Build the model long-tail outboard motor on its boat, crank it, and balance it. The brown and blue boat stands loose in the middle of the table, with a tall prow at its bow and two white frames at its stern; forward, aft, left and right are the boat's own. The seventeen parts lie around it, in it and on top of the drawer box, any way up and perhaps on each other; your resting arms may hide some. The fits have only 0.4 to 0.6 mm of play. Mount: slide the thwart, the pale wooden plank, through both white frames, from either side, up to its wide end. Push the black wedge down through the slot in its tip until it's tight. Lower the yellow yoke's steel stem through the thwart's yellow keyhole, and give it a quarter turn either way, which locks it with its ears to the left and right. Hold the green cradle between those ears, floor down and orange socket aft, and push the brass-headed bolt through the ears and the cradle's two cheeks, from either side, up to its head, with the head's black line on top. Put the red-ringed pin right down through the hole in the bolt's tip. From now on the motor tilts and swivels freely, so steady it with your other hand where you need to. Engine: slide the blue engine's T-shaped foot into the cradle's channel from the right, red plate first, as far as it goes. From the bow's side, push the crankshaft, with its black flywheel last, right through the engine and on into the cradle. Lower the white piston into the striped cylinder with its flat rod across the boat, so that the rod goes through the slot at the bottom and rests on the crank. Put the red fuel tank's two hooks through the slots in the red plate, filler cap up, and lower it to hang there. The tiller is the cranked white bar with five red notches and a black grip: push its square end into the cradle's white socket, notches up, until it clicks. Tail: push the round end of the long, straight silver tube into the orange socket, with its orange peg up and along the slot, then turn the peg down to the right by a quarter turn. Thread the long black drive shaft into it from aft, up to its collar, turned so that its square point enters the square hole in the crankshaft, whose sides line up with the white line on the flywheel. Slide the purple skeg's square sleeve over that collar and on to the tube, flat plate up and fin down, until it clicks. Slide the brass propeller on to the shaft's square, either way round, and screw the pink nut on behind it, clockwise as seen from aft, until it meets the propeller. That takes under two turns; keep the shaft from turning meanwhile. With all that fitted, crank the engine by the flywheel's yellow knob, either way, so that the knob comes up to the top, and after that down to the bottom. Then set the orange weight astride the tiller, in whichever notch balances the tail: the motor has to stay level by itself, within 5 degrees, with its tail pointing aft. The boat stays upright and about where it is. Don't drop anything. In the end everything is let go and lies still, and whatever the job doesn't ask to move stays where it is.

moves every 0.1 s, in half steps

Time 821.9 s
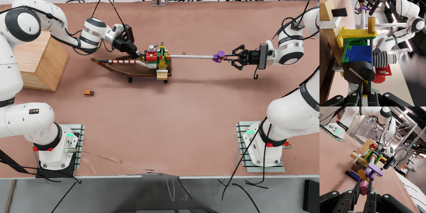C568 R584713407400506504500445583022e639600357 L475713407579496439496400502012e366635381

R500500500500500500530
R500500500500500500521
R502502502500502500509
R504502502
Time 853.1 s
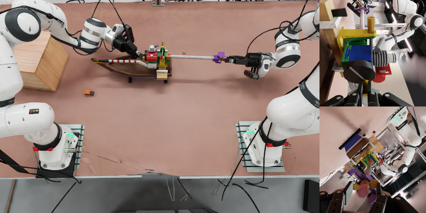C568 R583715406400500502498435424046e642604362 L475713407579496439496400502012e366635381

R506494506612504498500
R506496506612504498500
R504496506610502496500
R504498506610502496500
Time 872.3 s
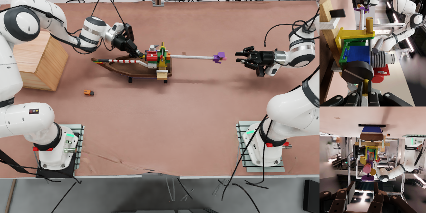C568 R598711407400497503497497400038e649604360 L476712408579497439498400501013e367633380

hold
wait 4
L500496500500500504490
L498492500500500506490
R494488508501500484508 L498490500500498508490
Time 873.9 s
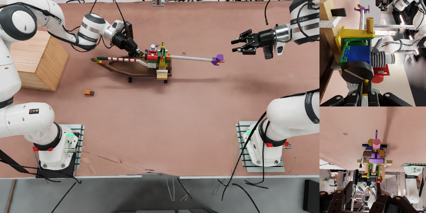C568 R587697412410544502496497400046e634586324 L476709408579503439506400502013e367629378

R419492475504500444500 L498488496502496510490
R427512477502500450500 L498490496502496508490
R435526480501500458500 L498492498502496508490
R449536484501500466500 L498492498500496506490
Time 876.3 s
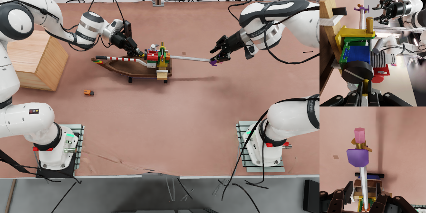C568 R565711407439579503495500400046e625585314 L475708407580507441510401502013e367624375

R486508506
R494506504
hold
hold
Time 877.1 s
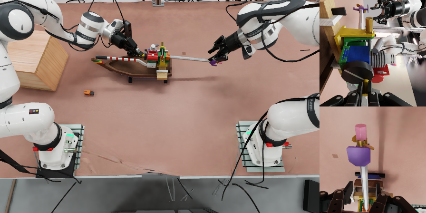C568 R563712408438579502496500400046e625586317 L475708407580507441510400502013e367624375

R504496498
R504496498
R504496498
R504496498
R496506502502498500500
R488518506
R482528509504496502500
R474538509
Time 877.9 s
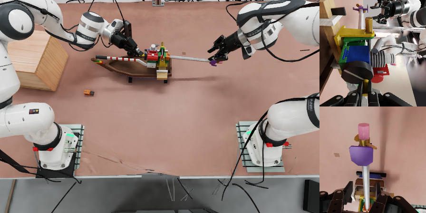C568 R563712409437578504497503400046e624586317 L475708407580506441510400502013e367624375

R470546507
R466548507
R462546507
R464542507
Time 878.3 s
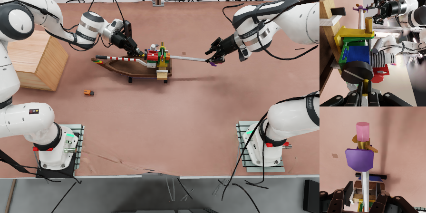C568 R560717409437578504497503400046e624586322 L475708407580507440510400502013e367624375

R470534505
R474530505
R474528505
R474528505
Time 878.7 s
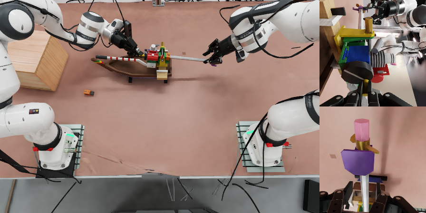C568 R558720409437578504497503400046e623587326 L475708407580507440510400502013e367624375

R476526503
R476526503
R476526503
R480522503
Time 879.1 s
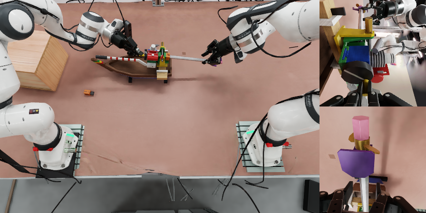C568 R557721410437578504497503400046e622587328 L475708407580507440510400502013e367624375

R482520503
R484518501
R486516502
R486514502
R486514502
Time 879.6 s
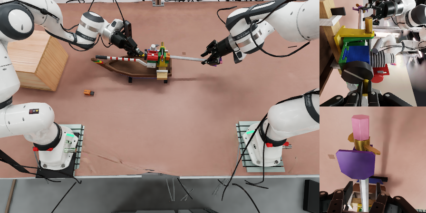C568 R556722410437578504498503400046e622588329 L475708407580506440509400502013e367624376

R486514502
R490512502
R494506502
hold
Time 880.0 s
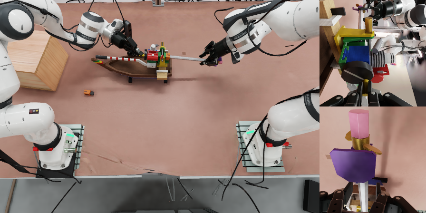C568 R554724410438578503498502400046e621588331 L475708407580506440509400502013e367624376

hold
R504496500
R504496498
R504496498
R504496498
R504496498
R504496498
R504496498
R504496498
R504496498502498500460
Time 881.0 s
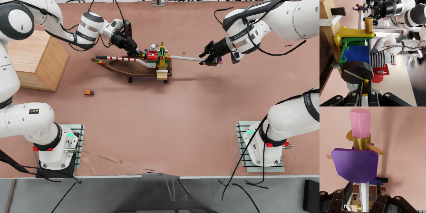C568 R554724410438578503498502400046e621589332 L475708407580507440509400502013e367624376

R504496498502498500460
R504496498500500500460
R504496498500500500471
R504498498500500500483
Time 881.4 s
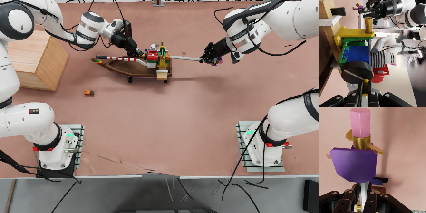C568 R554724410438578503499502400017e621588332 L475708407580507441509400502013e367624376

R504498498500500500483
R504498498500500500483
R504498498
R504498498
R504498498
R502498498
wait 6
L500498500500500500514
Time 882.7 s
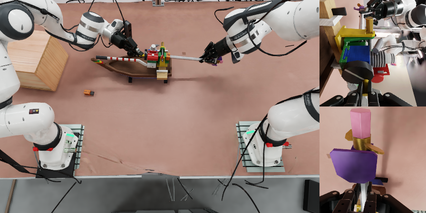C568 R554723410438578503499503400017e621588331 L475708407580507441510401502013e367624376

hold
hold
L500496498500502498494
L502496494500502498489
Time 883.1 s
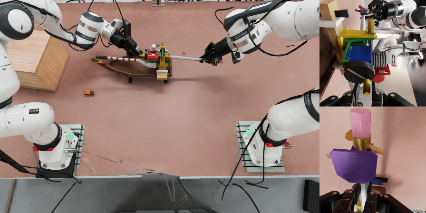C568 R555723410437578503499503400017e622588331 L475709408581507441511401502025e367624376

L504494494500502498491
L504496494
L504496494
L504496494
L502496496
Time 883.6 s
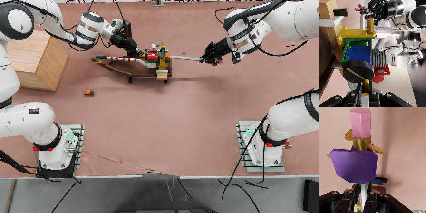C568 R555723410437578503499503400017e622588331 L475708407580507441510401502016e367624376

L502496498
hold
hold
L500498500488500500500
L500498500474502499500
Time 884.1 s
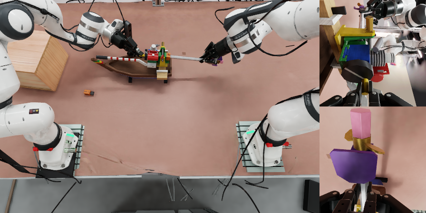C568 R554723410437578503499503400017e622588331 L475708407580506440510401502016e367624376

L500500502462502499500
L502502508454502498500
L503500520460498497500
L505494530466496497500
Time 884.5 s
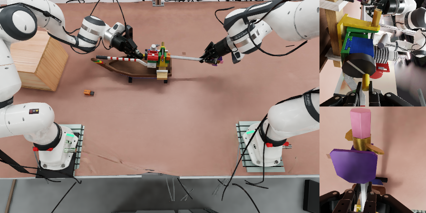C568 R554723410437578503499503400017e622588331 L475708404578495438511403521016e367629378

L507490534466494497500
L505486538466492499500
L505488540464492499500
L503490542464492499500
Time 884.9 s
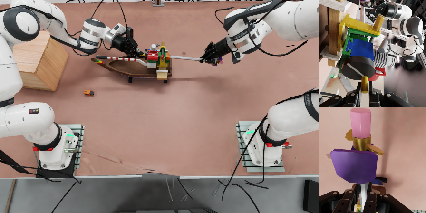C568 R554723410437578503499503400017e622588331 L476706406579487440511407535016e366634380

L501492536474494497500
L501494538480494497500
L503496540484494497500
L503494538488494498500
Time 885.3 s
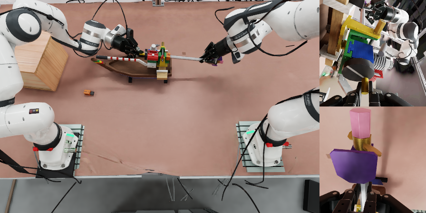C568 R554723410437578503499502400017e622588331 L476706408579482442511410542016e365637381

L503494534490494498500
L501494528492496498500
L501494526492496498500
L501496524494496498500
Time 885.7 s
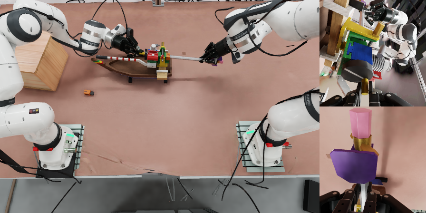C568 R554723410437578503499502400017e622588331 L476706409580482443511411544016e365638382

L501496522494496498500
L501498518494496498500
L502498512
L502500506
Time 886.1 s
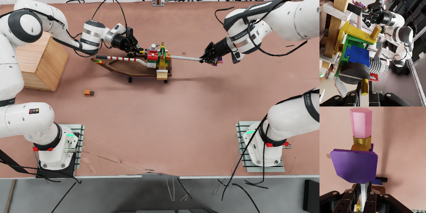C568 R554723410437578503499502400017e622588331 L476706411580479444509412546016e365639382

hold
hold
hold
hold
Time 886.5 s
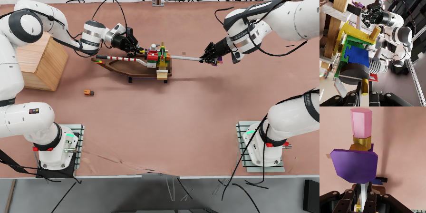C568 R554723410437578503499502400017e622588331 L476706412581479445509412547016e365639382

hold
hold
L502502498504502502500
L502502496506506502500
L502502494506506502484
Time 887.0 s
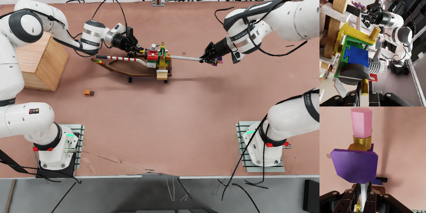C568 R554723410437578503499502400017e622588331 L476706412581479445509412546016e365639382

L500504494504506502484
L498504492504504502486
L498502490504504502488
L498502490504504502488
L498502490504504502488
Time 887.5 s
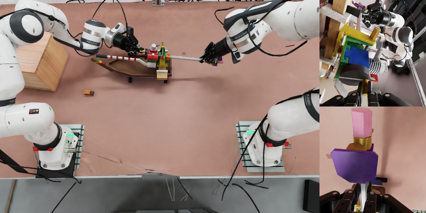C568 R554723410438578503499502400017e622588331 L476706412580480444509411545012e366639383

L498502492
L498502492
L498502492
L498502492
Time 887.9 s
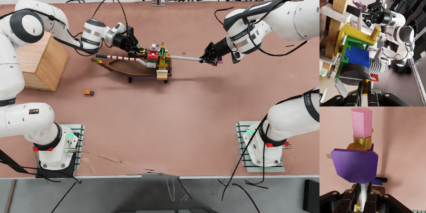C568 R554723410438578503499502400017e622588331 L476706412580481443510411544012e366639382

L498502490514504500490
L498502488528504499490
L500502488540504499490
L502502490546504500490
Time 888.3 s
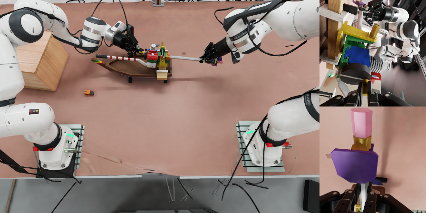C568 R554724410438578502499502400017e621588331 L476706411578487439511406533012e367637382

L500502490550504500490
L500504488550504498490
L500506488550502498490
L501506484550502498490
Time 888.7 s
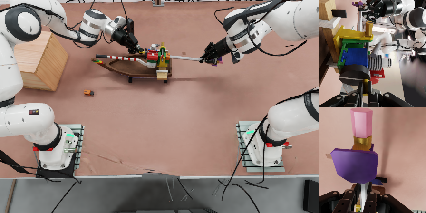C568 R554724410438578502499502400017e621588331 L476706411576502435511401509012e369631379

L501508482550502498490
L501510482550502498490
L501510480550502498490
L499512480548502500490
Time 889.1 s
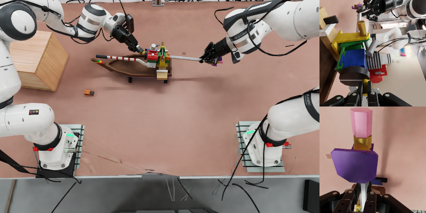C568 R554724410438578503499502400017e621588331 L476707410575517436509402484012e370624375

L499514478548502500490
L499514478550502500490
L499514478536500499514
L499514480522500501500
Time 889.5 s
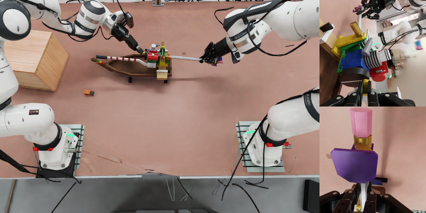C568 R554724410438578503499502400017e621588331 L476707410574529439508407465012e371617370

L499514482510500500500
L498514488506498500495
L494512496504498498490
L492510500504496498491
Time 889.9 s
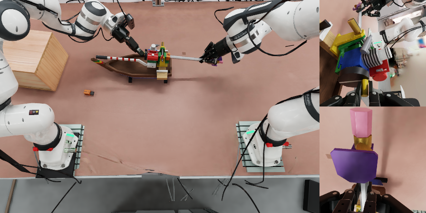C568 R554724410438578503499502400017e621588331 L476708408573532440508408461016e371615369

L492506500
L494500500
L494500502
L496500502
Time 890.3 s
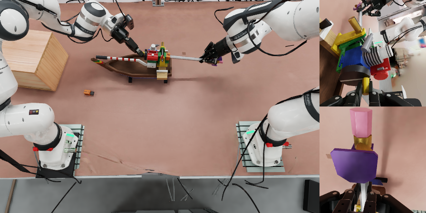C568 R554724410438578503499502400017e621588331 L476709407574532440508409460016e371615369

hold
hold
hold
hold
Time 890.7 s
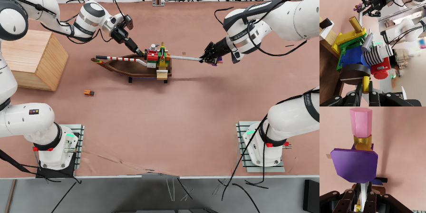C568 R554724410438578503499503400017e621588331 L475709407574532441508409460016e370614368

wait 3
L502496506484498499500
L502492512468496499500
L502490512454494500500
L504490514444494498500
L509494516440496496500
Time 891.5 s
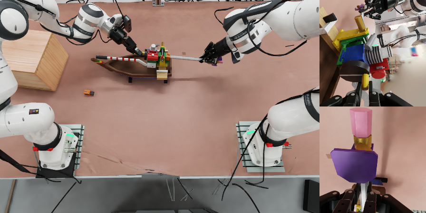C568 R554724410438578503499503400017e621588331 L474707407576525440511404474016e369616370

L511496516438496496500
L513496516436498496500
L513496514436498496500
L512496514438498496500
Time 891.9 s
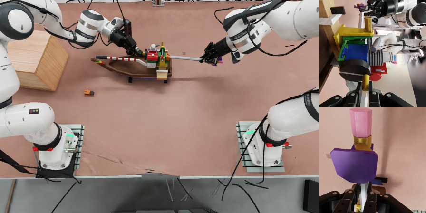C568 R554724410438578503499502400017e621588331 L474707408579508439512401502016e367624375

L510498514440498496500
L508498514440498496500
L508500512440498496500
L506504508460502497500
